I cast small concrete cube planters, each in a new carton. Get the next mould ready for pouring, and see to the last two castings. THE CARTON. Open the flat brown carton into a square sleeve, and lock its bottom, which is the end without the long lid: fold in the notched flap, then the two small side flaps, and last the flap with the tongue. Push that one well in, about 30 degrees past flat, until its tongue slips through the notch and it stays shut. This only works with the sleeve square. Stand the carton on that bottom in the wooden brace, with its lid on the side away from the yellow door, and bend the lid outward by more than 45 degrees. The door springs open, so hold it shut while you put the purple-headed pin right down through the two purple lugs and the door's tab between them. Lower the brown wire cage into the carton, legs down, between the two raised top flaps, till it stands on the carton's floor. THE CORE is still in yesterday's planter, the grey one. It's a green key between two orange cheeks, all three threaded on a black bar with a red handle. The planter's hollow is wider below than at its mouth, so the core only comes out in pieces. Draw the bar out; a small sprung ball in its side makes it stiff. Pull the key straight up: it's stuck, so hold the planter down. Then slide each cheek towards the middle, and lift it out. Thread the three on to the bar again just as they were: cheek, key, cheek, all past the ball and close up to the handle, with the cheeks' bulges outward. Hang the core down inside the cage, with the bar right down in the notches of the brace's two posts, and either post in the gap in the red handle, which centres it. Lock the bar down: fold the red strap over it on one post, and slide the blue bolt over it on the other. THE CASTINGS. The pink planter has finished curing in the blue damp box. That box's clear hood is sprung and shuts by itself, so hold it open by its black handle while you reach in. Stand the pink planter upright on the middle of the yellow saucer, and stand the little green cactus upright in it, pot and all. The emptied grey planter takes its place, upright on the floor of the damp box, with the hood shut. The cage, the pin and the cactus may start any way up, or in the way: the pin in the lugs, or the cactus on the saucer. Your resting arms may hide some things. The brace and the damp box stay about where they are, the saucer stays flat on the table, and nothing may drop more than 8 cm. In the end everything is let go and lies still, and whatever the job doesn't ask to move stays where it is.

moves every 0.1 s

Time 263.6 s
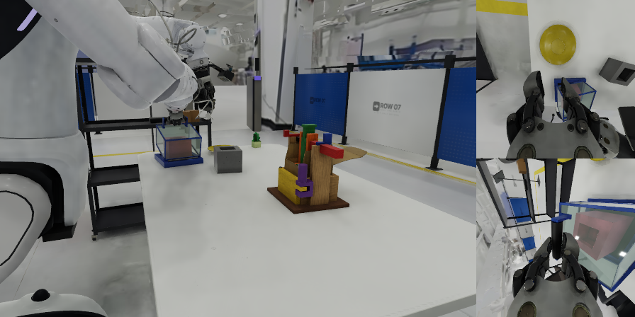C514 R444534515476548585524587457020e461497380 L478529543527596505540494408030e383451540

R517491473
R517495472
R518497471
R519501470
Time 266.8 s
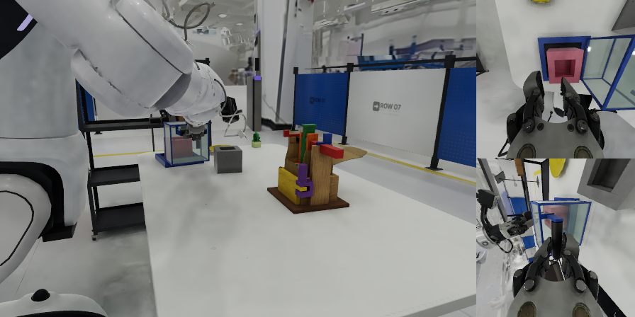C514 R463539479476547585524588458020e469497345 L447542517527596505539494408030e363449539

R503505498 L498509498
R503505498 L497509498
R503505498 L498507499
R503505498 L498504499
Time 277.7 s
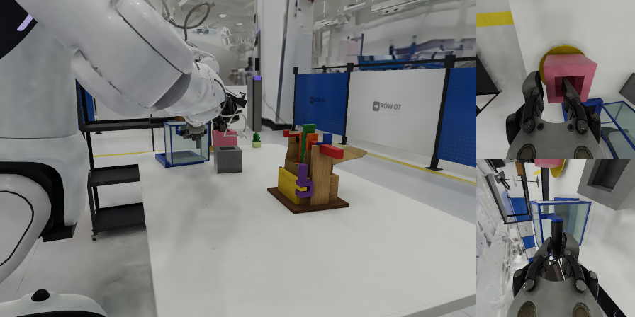C514 R463539479476547585524588458020e469497345 L490554551527596499527492404033e399463535

R503505498
R503505498
R503505498
R503505498
R503505498
R503505498
R503505498
R503505498 L495485499
R503505498 L491468497
R503505498 L495463489497502504500
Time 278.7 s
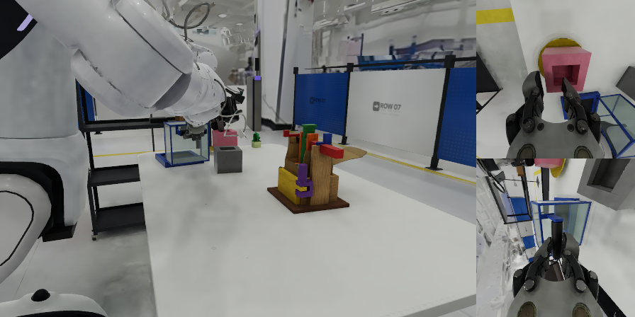C514 R463539479476547585524588458020e469497345 L486548549524597498527492404033e398460535

R503505498 L499468479495504509500
R503505498 L507480461492507515500
R503505498 L511488449489510520500
R503505498 L515493442488511522500
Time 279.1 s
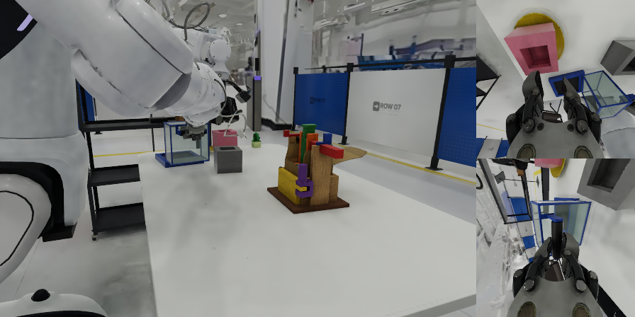C514 R463539479476547585524588458020e469497345 L485542533497599484520485403033e410458531

R503505498 L516494442488511522500
R503505498 L518499442495507514500
R503505498 L521500448504502506500
R503505498 L518505446505501502500
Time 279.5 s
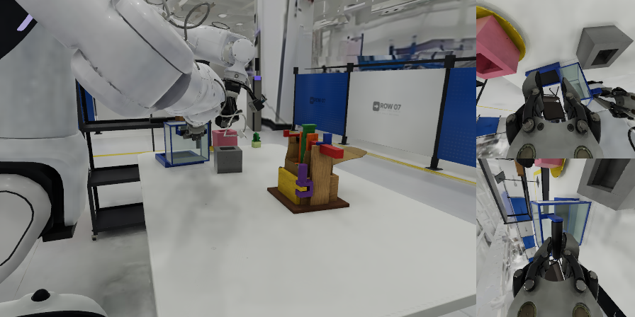C514 R463539479476547585524588458020e469497345 L490543510478596480518483403033e429457517

R503505498 L516511446505500501500
R503505498 L515513445505500501500e524499471
R503505498 L515514445505500502500e526500465
R503505498 L511505469504501501500
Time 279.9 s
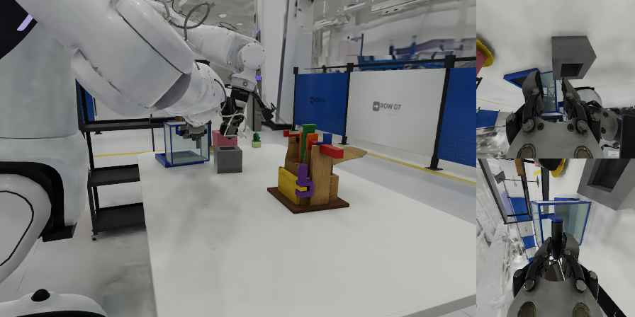C514 R463539479476547585524588458020e469497345 L495548490476596486519490402033e437458507

R503505498 L506500488
R503505498 L501499502
R503505498 L501499502
R503505498 L502499502
R503505498 L502499502
R503505498
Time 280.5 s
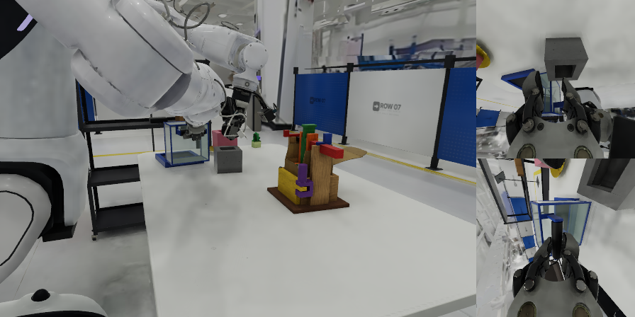C514 R463539479476547585524588458020e469497345 L496548489476596487519491402033e438458505

R503505498
R503505498
R503505498
R503505498
R503505498
R503505498
R503505498
R503505498 L496510499
R503505498 L492517499
R503505498 L488520499
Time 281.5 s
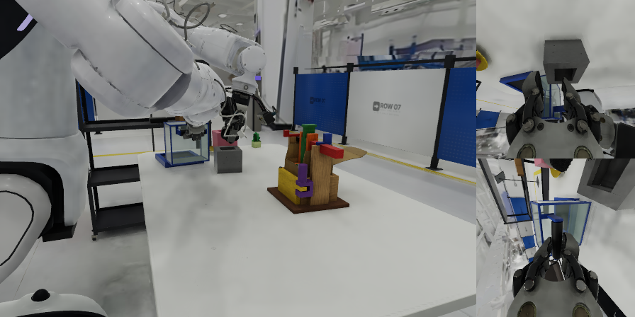C514 R463539479476547585524588458020e469497345 L495552489477596487518491402033e437459505

R503505498 L491514500
R503505498 L494512500
R503505498 L495512500e502498498
R503505498 L495512500e502497498
